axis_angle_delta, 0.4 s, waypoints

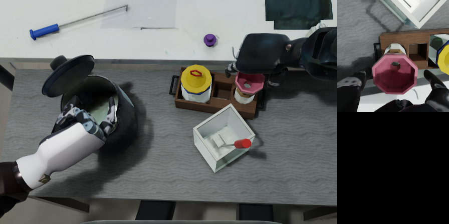R 481 -94 45, -1 1 -100, 21 98 1, 74, tips -1 87 171, -5 176 179, -10 98 117, -31 99 119, -48 100 120. L 388 203 165, 99 0 -13, 1 -100 2, 57, tips -8 103 160, -6 180 167, 8 110 110, 33 113 109, 41 115 111. Camera 148 -3 849, 31 9 -95, 5 -100 -8

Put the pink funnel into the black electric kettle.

right position: 0.0 -0.2 0.1; rotation: -0.95 -0.28 -0.16 0.2; gripper: 1.4; thumb: 0.0 0.3 -0.1; index: 0.1 -1.0 0.2
left gripper: 6.2; thumb: 0.0 0.0 0.0; index: 0.0 -0.1 0.0; middle: 0.0 0.0 0.0
